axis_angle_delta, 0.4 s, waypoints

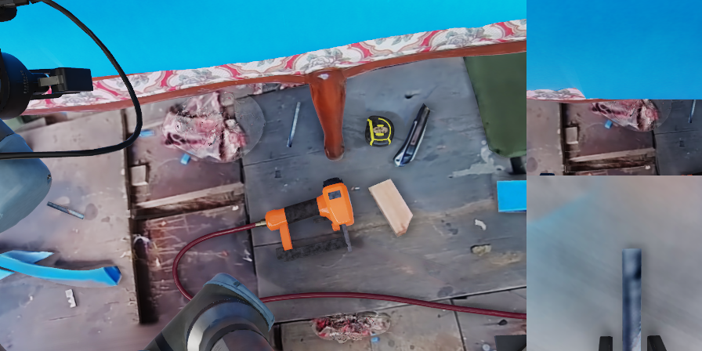R 192 -863 19, 2 0 -100, 56 -83 1, 23. L 381 365 654, 49 0 -87, 1 -100 0, 87. Camera -1 -11 1228, 37 16 -92, -2 -98 -18

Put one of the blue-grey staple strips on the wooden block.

right position: 0.0 0.0 0.0; gripper: 0.0
